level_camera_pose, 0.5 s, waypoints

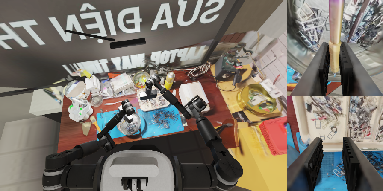R 20 1105 485, -1 100 1, 98 1 21, 21. L -178 1141 314, -12 98 -16, 69 -3 -73, 11. Camera 1249, -2 90 43, 100 2 0
R505776371499600501598501521021 L455785328488598484569497427011

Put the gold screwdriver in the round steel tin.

L455806327482597486561499421000
